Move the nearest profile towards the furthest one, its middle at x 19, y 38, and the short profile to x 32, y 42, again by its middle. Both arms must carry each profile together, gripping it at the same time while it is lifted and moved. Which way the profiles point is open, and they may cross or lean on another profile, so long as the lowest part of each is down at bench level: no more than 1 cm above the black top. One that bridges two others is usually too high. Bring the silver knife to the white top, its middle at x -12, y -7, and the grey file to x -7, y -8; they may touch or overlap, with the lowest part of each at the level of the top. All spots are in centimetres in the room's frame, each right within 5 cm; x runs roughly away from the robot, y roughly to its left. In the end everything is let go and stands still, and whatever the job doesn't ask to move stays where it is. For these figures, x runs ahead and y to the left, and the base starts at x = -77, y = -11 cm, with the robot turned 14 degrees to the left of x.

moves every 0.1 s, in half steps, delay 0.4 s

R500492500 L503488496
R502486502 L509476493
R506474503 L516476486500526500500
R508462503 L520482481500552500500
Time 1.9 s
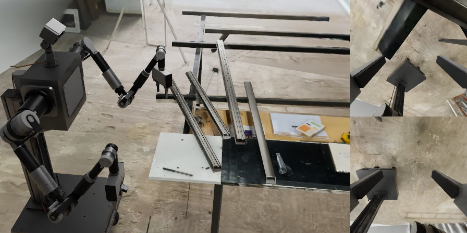C534 R438817543500600500489500401082e386813539 L483803751500600501558500418082e433799739 E500536

R519450506 L516488484502570500500
R528440510500504498500 L514492486502582500500
R545442518500512498500e563454500 L513494490502584500500
R560448524500516498500e566452507 L513494492502584498500
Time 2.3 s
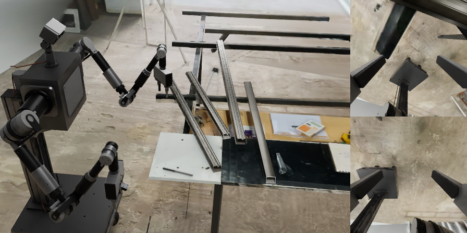C534 R438813544499600500489500401082e389811539 L485799748500600499546500411082e435797740 E500536

R570460525500520500500 L513496494502584498500
R575472530500524500500 L511496494502582500500
R577484534500526498500 L511496492502582500500
R577492536500524498500 L513496492502584500500
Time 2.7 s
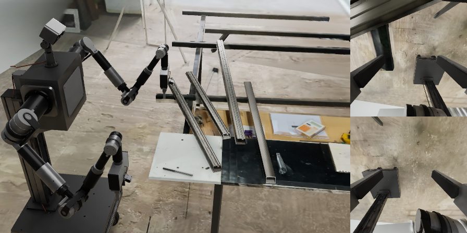C534 R444802546499600500483500401082e400803539 L488798744500600499486499401082e438796747 E500536

R571496533502520500500 L513498492502584500500
R566496530502516500500 L513496490502582500500
R554498525500510500500 L513496490502572500500e518474556
R543498523 L515498490502564500500e517472552
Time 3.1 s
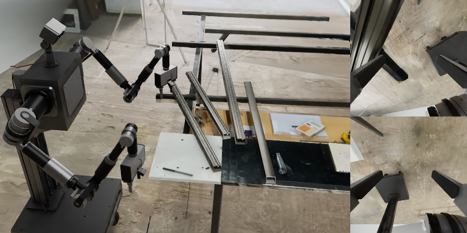C534 R460798551499600499466499406082e411796545 L490797742500600499429499430082e441794757 E500536

R528498514 L515498492504542499500
R517498508 L513498492502522500500
R511498505 L507498495502510500500
R504498503
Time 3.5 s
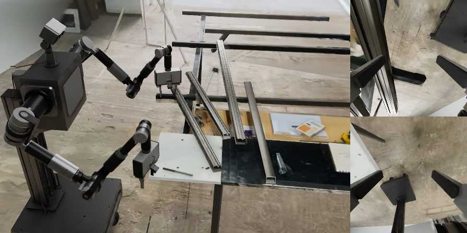C534 R471797556499600500457499410082e416791552 L493797738499600498403499476082e444791766 E500536

hold
hold
hold
hold
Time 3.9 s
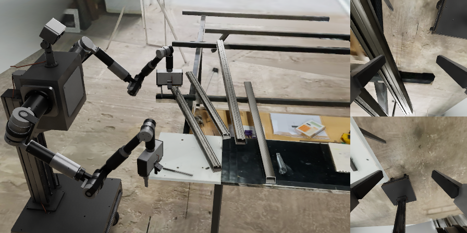C534 R476797558499600500457499410082e419789554 L495797736499600499400499498082e446787770 E500536

B504503505
B508506510
B511510515
B514512517
B515513519
B515513519
B515513519
B515513520
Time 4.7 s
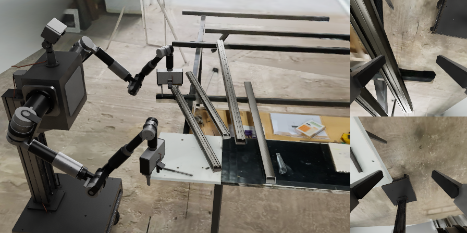C534 R479797561499600500458500409082e422789556 L495797740499600500400499497082e446787772 E500536

B515513520
B515514520
B515514520
B515514519
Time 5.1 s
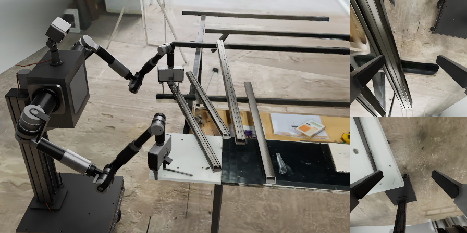C534 R486797568499600500461500408082e429789561 L497797747499600500400499493082e446787778 E500536

B515513519
B512510514
B508506509
B505503505
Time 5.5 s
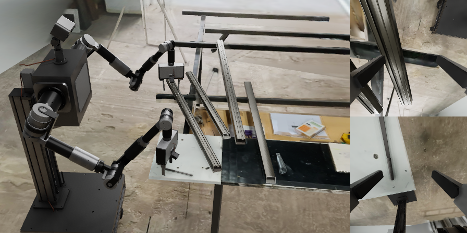C534 R494797578499600500465500406082e437789568 L497797757499600500401499489082e445787786 E500536

hold
hold
hold
hold
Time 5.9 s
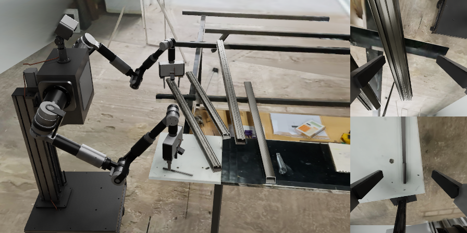C534 R499797584499600500467500406082e443789573 L498797763499600500401499486082e445787791 E500536

R494514504500502500460
R490526508500502500460
R488538510500502500483
R488544510500502500494
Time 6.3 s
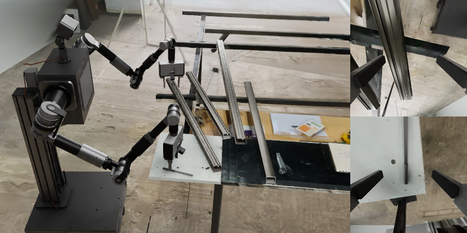C534 R500797585499600500468500405082e444789574 L498797764499600500401499486082e445787791 E500536

R492538508
R496528504
R498518500
R498514500
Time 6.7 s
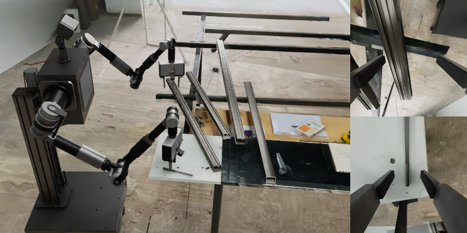C534 R499803587500600500466500406043e441793575 L498797764499600500401499486082e445787791 E500536

R498508500
hold
hold
hold
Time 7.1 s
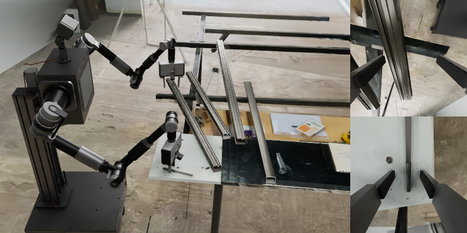C534 R498808587499600500466500406041e438796575 L498797764499600500401499486082e445787791 E500536

R500502500
R500504500
R500504500
R500504500
R500506500
R500506500
